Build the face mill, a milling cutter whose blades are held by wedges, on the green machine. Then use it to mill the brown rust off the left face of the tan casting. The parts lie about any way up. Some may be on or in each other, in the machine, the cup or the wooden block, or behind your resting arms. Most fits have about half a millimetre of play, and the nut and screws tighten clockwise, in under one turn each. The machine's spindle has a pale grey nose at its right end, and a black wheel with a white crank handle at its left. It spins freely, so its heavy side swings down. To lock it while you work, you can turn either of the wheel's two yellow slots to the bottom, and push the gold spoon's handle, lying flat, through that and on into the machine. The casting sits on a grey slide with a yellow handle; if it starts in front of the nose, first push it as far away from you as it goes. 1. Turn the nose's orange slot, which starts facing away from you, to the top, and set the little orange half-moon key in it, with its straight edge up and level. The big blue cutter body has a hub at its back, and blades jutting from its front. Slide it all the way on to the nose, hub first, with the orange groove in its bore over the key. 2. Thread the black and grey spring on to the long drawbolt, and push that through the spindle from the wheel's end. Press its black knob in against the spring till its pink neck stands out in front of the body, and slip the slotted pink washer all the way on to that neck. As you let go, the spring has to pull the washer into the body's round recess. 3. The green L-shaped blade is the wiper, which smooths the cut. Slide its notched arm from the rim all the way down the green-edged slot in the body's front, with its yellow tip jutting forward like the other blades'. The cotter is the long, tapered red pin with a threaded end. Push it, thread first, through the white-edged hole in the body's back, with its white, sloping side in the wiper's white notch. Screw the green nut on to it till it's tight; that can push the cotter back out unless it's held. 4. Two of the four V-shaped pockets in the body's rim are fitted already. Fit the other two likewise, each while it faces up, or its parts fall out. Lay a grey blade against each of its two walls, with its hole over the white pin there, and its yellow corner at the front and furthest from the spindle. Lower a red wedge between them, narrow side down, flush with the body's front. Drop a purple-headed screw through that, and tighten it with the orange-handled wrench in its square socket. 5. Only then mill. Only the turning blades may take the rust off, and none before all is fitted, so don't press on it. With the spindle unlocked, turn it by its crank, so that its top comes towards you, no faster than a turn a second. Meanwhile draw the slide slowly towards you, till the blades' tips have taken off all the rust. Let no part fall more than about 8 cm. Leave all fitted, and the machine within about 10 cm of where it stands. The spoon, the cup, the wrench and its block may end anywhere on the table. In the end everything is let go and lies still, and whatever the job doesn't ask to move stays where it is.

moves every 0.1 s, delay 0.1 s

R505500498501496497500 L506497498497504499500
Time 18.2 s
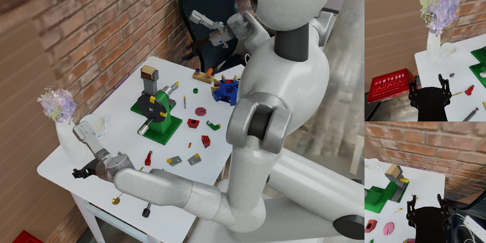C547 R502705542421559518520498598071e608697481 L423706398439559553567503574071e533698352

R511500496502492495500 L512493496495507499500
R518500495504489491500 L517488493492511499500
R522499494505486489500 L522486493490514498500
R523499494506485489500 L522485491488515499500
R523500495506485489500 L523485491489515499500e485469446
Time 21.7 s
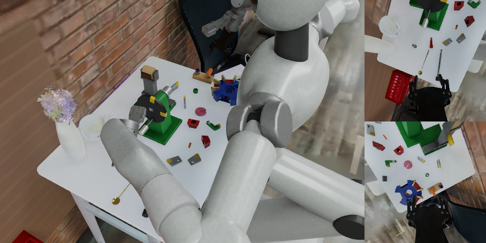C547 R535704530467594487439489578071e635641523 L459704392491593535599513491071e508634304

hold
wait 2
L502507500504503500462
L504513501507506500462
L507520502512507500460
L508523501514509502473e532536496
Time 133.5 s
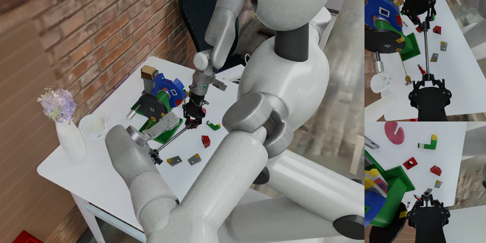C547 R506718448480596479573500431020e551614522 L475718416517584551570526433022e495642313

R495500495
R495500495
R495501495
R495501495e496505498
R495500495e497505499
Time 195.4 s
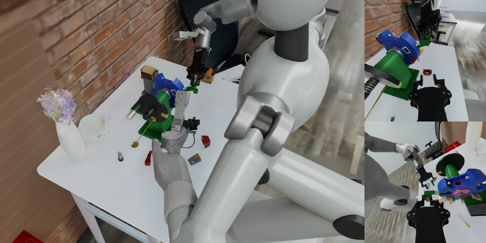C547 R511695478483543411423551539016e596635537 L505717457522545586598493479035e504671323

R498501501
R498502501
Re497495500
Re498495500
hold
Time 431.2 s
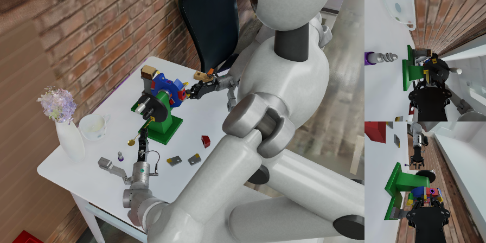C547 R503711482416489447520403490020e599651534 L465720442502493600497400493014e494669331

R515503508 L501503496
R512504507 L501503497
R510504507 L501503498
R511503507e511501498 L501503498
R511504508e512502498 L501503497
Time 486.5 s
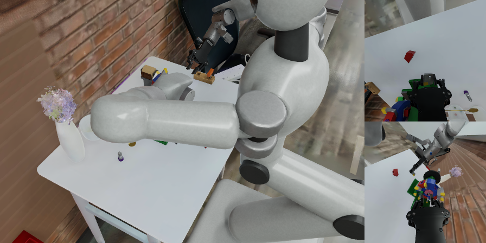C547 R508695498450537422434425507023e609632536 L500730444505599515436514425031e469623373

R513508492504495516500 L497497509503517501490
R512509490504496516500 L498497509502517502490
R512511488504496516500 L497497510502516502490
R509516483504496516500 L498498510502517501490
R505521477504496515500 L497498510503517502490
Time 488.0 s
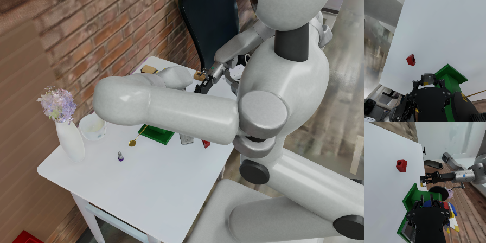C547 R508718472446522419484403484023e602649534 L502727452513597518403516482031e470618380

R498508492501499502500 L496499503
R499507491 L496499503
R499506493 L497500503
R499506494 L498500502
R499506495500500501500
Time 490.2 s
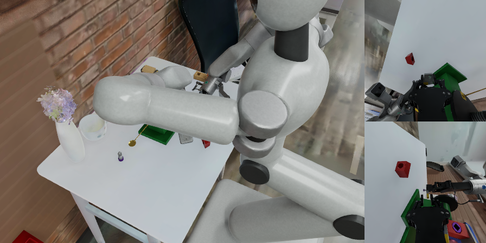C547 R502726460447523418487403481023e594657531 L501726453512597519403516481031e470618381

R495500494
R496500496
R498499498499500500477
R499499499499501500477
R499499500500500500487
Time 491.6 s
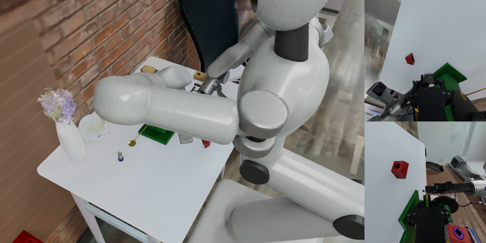C547 R500726459447522418488402482007e593658531 L501726453512597519403516482031e470618381

L501500499500500500515
R500498498
R500498498
R500498498
R500498499
L500493498
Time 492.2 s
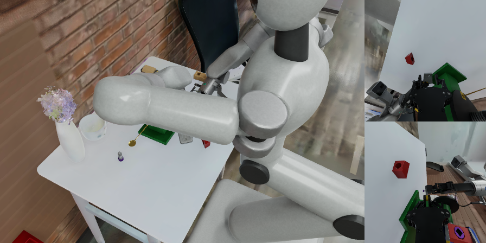C547 R500726459447522418488402482007e593658531 L501726453512597519403516482047e470616380

L499487497
L497475496
L496466495
L496477498
L498492500
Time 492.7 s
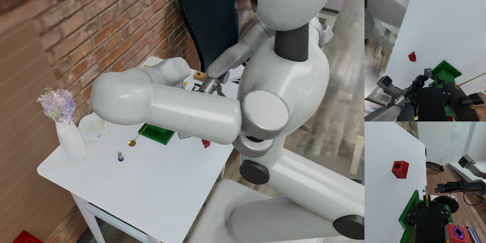C547 R500726459447522418488402482007e593658531 L500716451512597519403516482047e471611376

hold
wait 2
R507497511
R515494522
R522484523499504495494
R526474516498508489494
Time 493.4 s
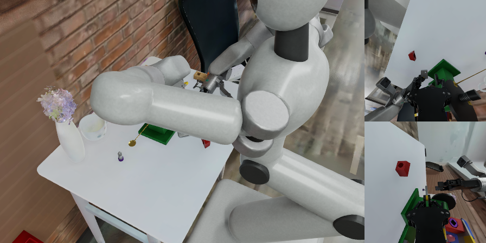C547 R505723465446523419484403483007e599653532 L500715451512597519403516482047e471610375

R521470512497510486494
R512471511497510486494
R507472510497510486494
R506472510497510486494
R505473511497510486494
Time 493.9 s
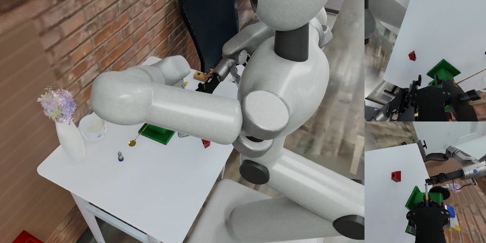C547 R512710469440533427458409494007e613640534 L500715451512597519403516482047e471610375

R503473512497511487494
R502473512497511487494
R503473512497510486494
R502473512498510486494
R501473513498511487494
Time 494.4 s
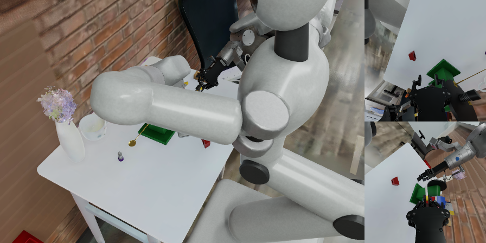C547 R514696475437546437433427512007e625630531 L500715451512597519403516482047e471610375

R496475515497510487494
R492478518497510486494
R482483521498510488494
R475487523498509489494
R477491519499506492494
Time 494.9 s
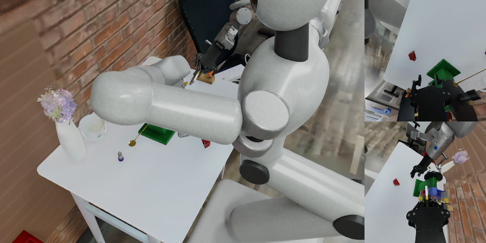C547 R509687484440559446421448530007e626628530 L500715451512597519403516482047e471610375

R475491519499505493494
R473492522497507491494
R473491521498507492494
R476500508499504495494
R478507498499502497494e477515506
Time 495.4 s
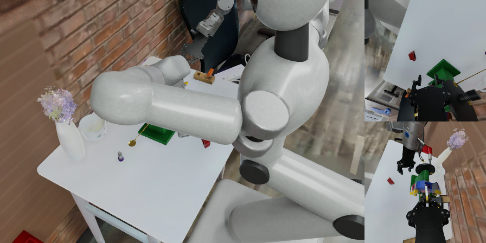C547 R499684493443565449418459540007e616632534 L500715451512597519403516482047e471610375

R483511495499502497494e480515504
R488512495499502497494
R490509497
R490506499499501499494
R494505500
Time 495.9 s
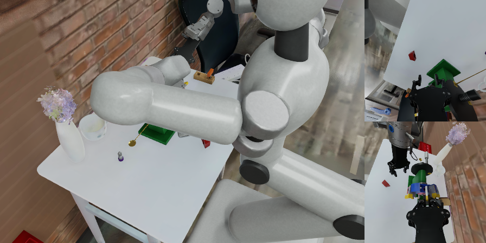C547 R491688491445567450417463543007e608636536 L500715451512597519403516482047e471610375

R499504498
R502504497
R504505496
R504505497
R504505498
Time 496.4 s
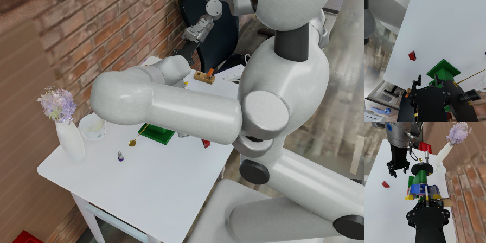C547 R492690490445567450417464543007e608637536 L500715451512597519403516482047e471610375

R503503499
R501502500
hold
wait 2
R500502499
R499503497
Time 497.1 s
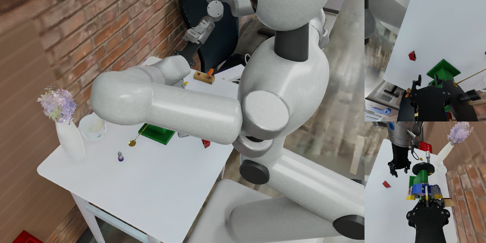C547 R492691490445567450417464543007e608637536 L500715451512597519403516482047e471610375

R500503495
R500504494
R501503496
R502502497
R502502498
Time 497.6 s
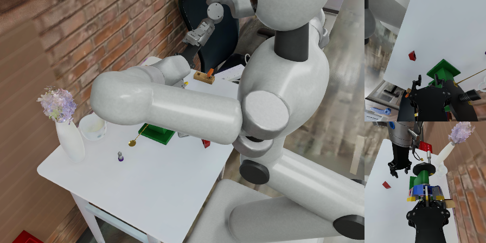C547 R493692488445567450417464543007e608637536 L500715451512597519403516482047e471610375

R503502499
R504502499501500501494
R504503499501500502494
R505503498501500502494
R505503498501500502494
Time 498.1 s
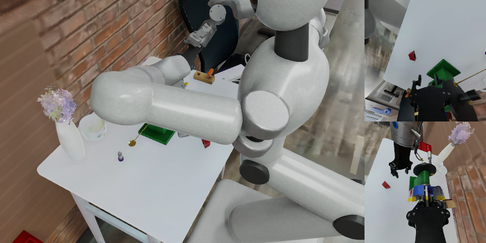C547 R494692487442566451419461543007e610637535 L500715451512597519403516482047e471610375

R505504498
R505504498501500501494
R503503499
R502503500
R502503500
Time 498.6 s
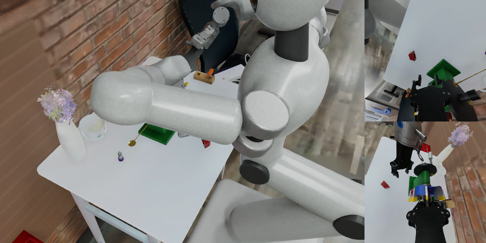C547 R495692487441565452420458542007e612636535 L500715451512597519403516482047e471610375

R502503500
R502503500
R502503500
R502503500
R502503500
R500500500
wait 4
R500500500500500501518
R500500500500500501518
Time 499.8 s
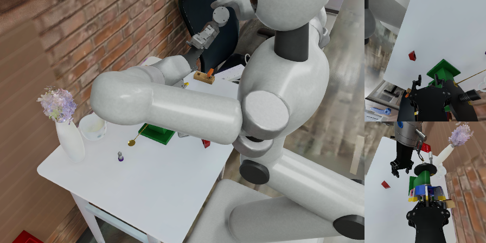C547 R495693486441565452420458542009e612636535 L500715451512597519403516482047e471610375

R500500500500500501515
hold
hold
hold
hold
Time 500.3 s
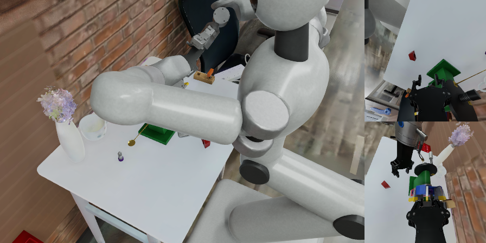C547 R495693486441565452420458542024e612636535 L500715451512597519403516482047e471610375

R504495504
R508490507
R513484512
R516480515
R510487511
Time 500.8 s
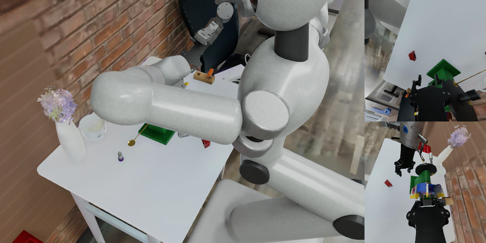C547 R500687490441565451420458542024e617633534 L500715451512597519403516482047e471610375

R503495505
hold
hold
hold
hold
L500501501499496500512
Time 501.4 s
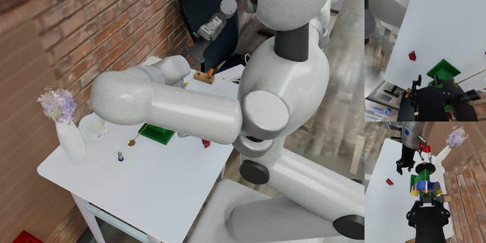C547 R501686491441565452420458542024e619631533 L500715451512597519403516482047e471610376

L501501502498491499512
L500502503498486500519
L498503503498483500513
L500504502497483500508
L501504502497483500500
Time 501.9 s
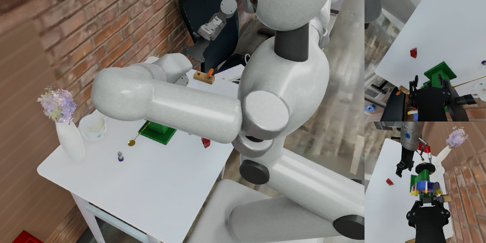C547 R501686491441565452420458542024e619631533 L500716452509598518410516460069e472610378

L501504502497483500500
L501504502497482499500
L503505502497482499500
L503505503497483500500
L504505503497483500500
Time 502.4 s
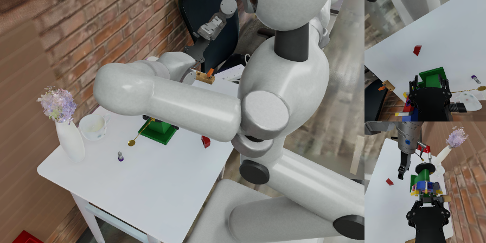C547 R501686491441565452420458542024e619631533 L502718453504599514430513429069e472611382

L504505503498482499500
L505506502498482499500
L507507501497482500500e502502512
L510508500497482500500e503503513
L509508498497483500500
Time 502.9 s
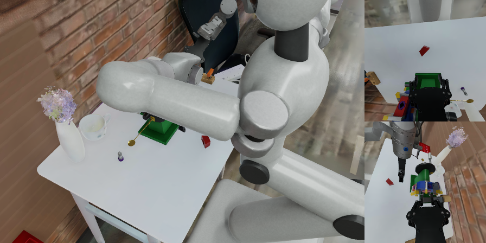C547 R501686491441565452420458542024e619631533 L505721454501599511458510410069e473614387

L512509496497483499500
L515510497498483499500
L517511495497483499500
L519511495497483498500
L519511495497483498500
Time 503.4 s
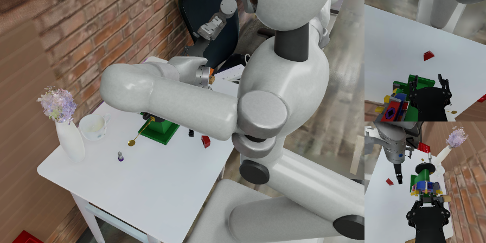C547 R501686491441565452420458542024e619631533 L511726451499600505491505401069e473619391

L518510496498484499500
L513507498499491499500
L511506498499493499500
L510506498499491499500
L511506498499492499500
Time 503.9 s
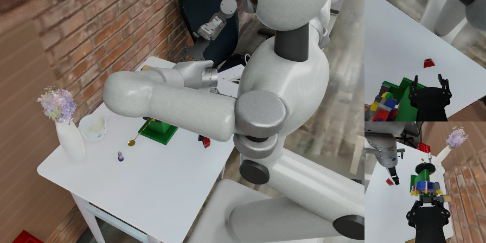C547 R501686491441565452420458542024e619631533 L516729450499600502513502401069e473626394

L509504499499493499500
L506503499499496499500
L505503500499496500500
L505503500499495500500
L505504501500494500500
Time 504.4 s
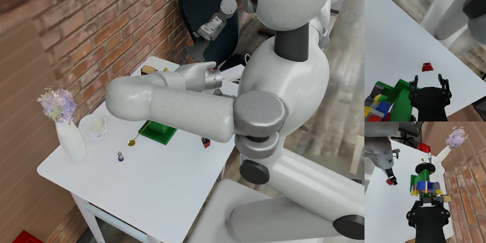C547 R501686491441565452420458542024e619631533 L520731448500600500522500402069e474630395

L504504501500494500500
L503503501
hold
L499500502
L499500502
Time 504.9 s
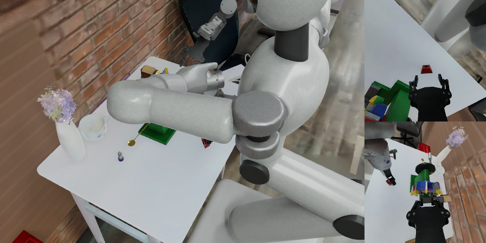C547 R501686491441565452420458542024e619631533 L521732448500600499527499404069e474632395

L498500502
L499501501
L499500501
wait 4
L499509500
L499517501
L499519499
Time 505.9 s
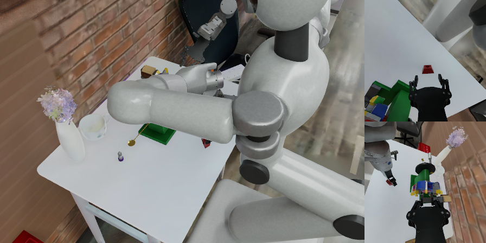C547 R501686491441565452420458542024e619631533 L520734449500600500527500404069e474633395

L500510499
L500509499
L499510499
L499510498
L500509499
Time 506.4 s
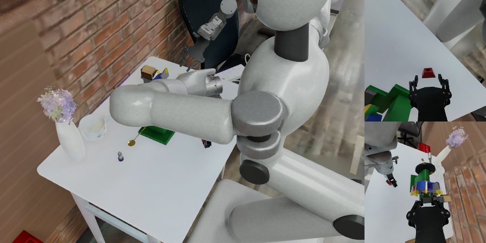C547 R501686491441565452420458542024e619631533 L520739449500600500527500404069e475637396

L500508499
L500508499
L500508499
L500507499
L500504498500500500460
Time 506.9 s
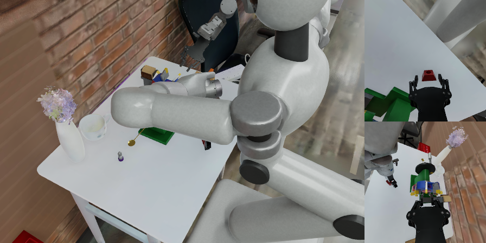C547 R501686491441565452420458542024e619631533 L520743449500600500527500404069e475639397

L499502499500500501460
L500502498500500501460
L500502498500500500460
L500502498500500500460
L500502498500500500460
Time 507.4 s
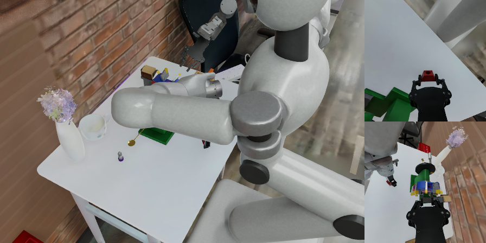C547 R501686491441565452420458542024e619631533 L520743449500600500527500404047e475639397

L500502498
L500501498
L500501498
L500502498
L500502498
L500502498
L500501498
L500501498
L501496497
L501490496
L502480497
L502474498
L501483500
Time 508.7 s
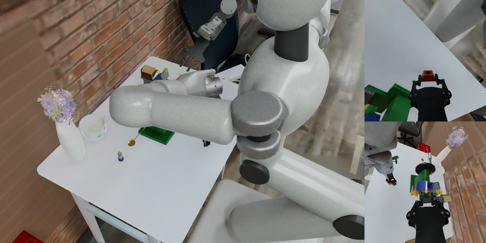C547 R501686491441565452420458542024e619631533 L520738449500600500528500404047e474636396

L501495499
L502500497
L502500498
L503500498
L503500498
L502500498
hold
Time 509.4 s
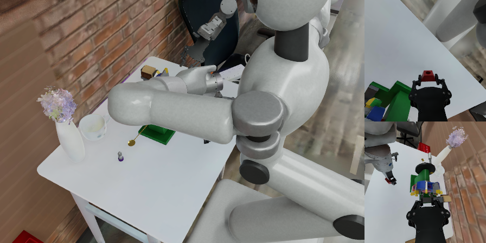C547 R501686491441565452420458542024e619631533 L520735449500600500528500404047e474633395

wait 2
L500486499
L500472500
L492459506503506501490
L485454508505513502490
L479459510507516503490
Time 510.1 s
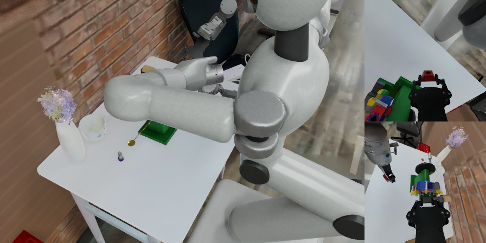C547 R501686491441565452420458542024e619631533 L519723448500600501521501402047e473626393

L477466510507517503490
L477471508507517503490e501466480
L477473509507517503490e502469479
L477475508507517503490
L477475507507516503490
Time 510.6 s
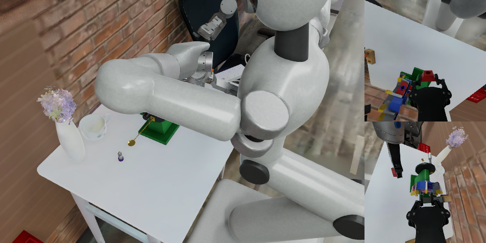C547 R501686491441565452420458542024e619631533 L509707453499599514489514402047e473609383

L478477506507516503490
L479478505507517503490
L481481504507517503490
L481484503507516503490
L482487500507515503490
